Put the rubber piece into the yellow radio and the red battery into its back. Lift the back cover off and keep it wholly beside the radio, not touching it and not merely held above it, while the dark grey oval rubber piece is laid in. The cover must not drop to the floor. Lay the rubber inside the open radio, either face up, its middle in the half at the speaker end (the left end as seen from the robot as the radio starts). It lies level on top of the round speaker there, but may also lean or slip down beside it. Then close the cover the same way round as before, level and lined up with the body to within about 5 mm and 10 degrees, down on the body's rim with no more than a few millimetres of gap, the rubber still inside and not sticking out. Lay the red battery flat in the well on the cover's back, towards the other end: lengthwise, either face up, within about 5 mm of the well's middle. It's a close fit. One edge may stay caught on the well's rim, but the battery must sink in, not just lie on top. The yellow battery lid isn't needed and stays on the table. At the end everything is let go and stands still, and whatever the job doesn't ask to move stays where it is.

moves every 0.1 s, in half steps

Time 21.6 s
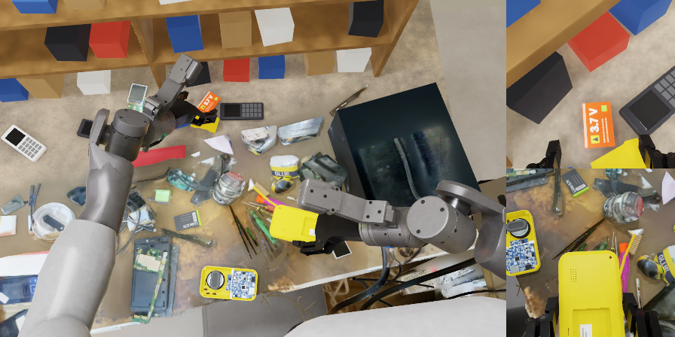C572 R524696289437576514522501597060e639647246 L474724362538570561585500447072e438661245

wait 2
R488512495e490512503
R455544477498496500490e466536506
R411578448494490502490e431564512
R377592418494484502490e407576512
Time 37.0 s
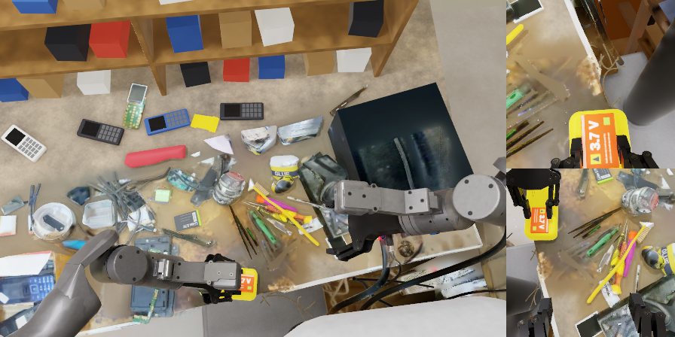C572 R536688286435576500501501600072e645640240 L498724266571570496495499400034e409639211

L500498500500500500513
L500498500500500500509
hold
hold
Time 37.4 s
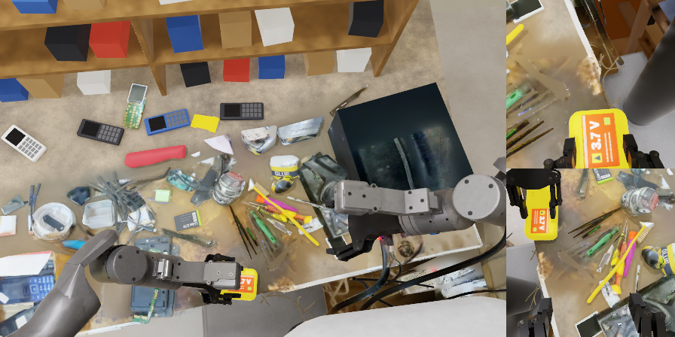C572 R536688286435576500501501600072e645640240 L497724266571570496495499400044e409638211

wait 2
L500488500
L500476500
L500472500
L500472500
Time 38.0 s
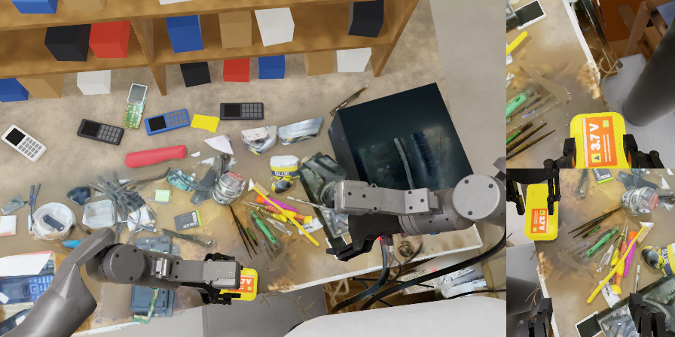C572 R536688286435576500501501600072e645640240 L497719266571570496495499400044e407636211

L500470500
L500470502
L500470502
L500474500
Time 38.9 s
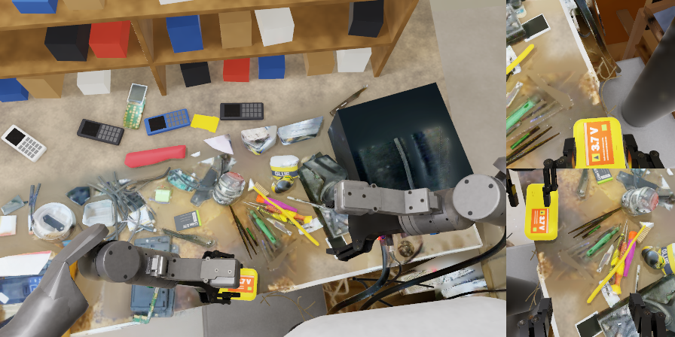C572 R536688286435576500501501600072e645640240 L497711266571570495495499400044e406632211

L460458570e499496522
L439428608e498494536
L450430599506498500500e498494530
L477464551e499498514
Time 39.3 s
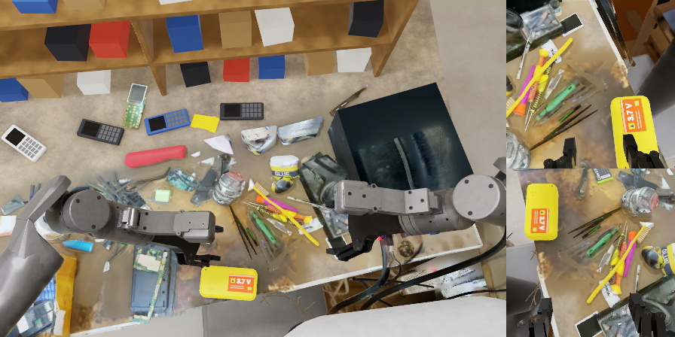C572 R536688286435576500501501600072e645640240 L489700281571570495495499400044e405631216

L495492514
hold
hold
hold
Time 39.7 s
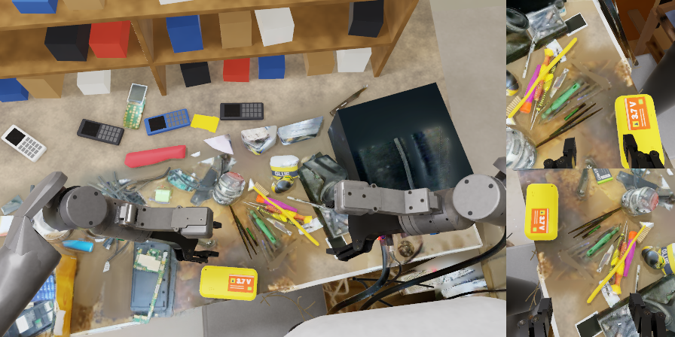C572 R536688286435576500501501600072e645640240 L488699282571570496495500400044e405631216

hold
hold
hold
hold
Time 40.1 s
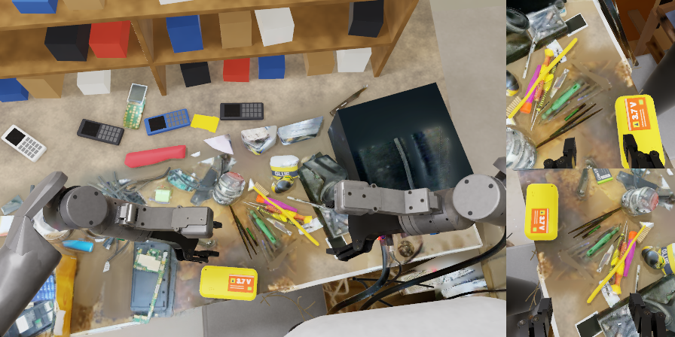C572 R536688286435576500501501600072e645640240 L488699282571570496495500400044e405631216

hold
hold
hold
hold
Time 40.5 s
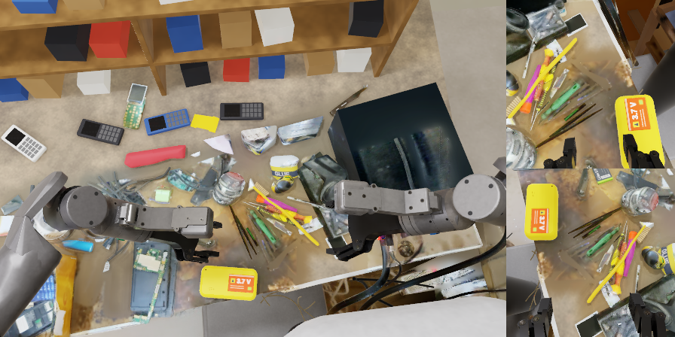C572 R536688286435576500501501600072e645640240 L488699282571570496495500400044e405631216

done
